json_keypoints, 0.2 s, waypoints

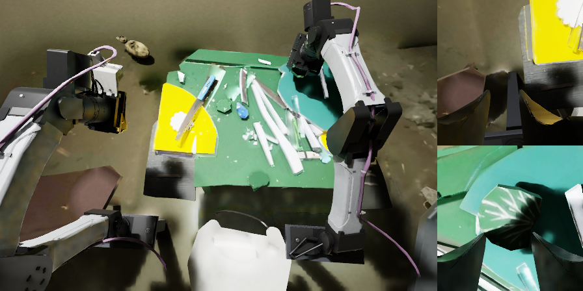R 548 -232 75, 43 -14 -89, -31 -95 0, 53. L 273 300 166, 42 -6 -90, -13 -99 0, 33. Camera 50 18 727, 30 1 -95, 6 -100 1
{"right": {"points": [496.1, -214.9, 181.9, 559.3, -197.0, 75.1, 536.8, -266.4, 75.0]}, "left": {"points": [222.4, 307.0, 274.4, 269.7, 273.3, 166.0, 276.8, 325.9, 165.8]}}

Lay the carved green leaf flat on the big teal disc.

{"right": {"points": [500.0, -217.2, 160.0, 556.7, -215.0, 53.0, 546.9, -246.7, 52.2]}, "left": {"points": [222.9, 306.6, 274.8, 270.2, 273.1, 166.4, 277.2, 326.1, 166.3]}}
